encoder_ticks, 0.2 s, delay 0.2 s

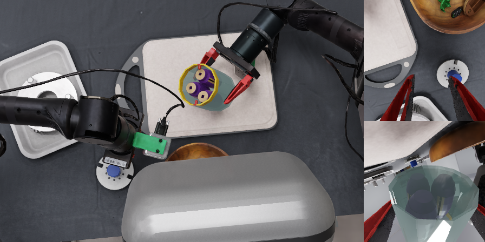R joints 14 164 -129 60 -89 88, 381 -54 108, -67 72 -20, -73 -58 35, 86. L joints -25 145 -42 18 85 9, 277 124 124, -4 -15 -99, -93 37 -1, 43. Camera 154 39 1038, 17 -2 -99, -12 -99 0
2203,3917,580,2732,1036,3051,86,1766,3695,1571,2248,3015,2152,43

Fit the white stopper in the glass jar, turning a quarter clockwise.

2202,3918,580,2732,1036,3051,60,1890,3576,1635,2345,3030,2284,48
